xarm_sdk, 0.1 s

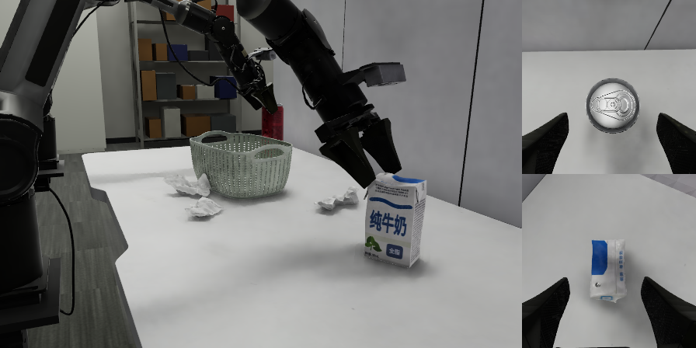R 446 -285 115, 32 -52 -79, -86 -52 -1, 74. L 522 319 143, 54 1 -84, 2 -100 0, 90. Camera 81 -800 255, 35 91 -23, 93 -36 0
right.set_servo_cartesian([445.8, -284.9, 114.6, -179.6, -37.8, -59.2])
right.set_gripper_position(637)
left.set_servo_cartesian([522.0, 318.8, 142.9, -180.0, -32.5, 0.9])
left.set_gripper_position(770)

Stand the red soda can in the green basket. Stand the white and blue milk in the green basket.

right.set_servo_cartesian([455.9, -304.4, 86.9, -180.5, -37.5, -57.9])
right.set_gripper_position(631)
left.set_servo_cartesian([539.7, 319.3, 123.2, -180.0, -33.3, 1.2])
left.set_gripper_position(762)
